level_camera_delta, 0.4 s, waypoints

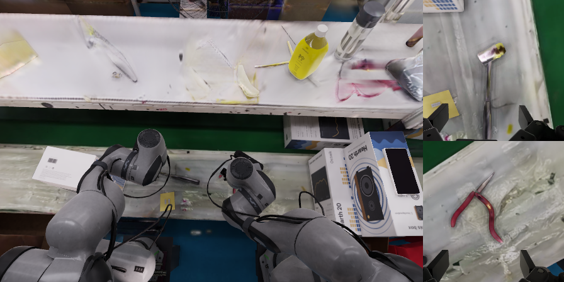R 105 1059 228, 5 99 9, 83 1 -56, 88. L -230 1059 301, -10 99 2, 25 1 97, 88. Camera 1204, 0 93 37, 100 0 0

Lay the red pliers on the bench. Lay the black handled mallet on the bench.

R494499490496498501500 L499498498500499498499
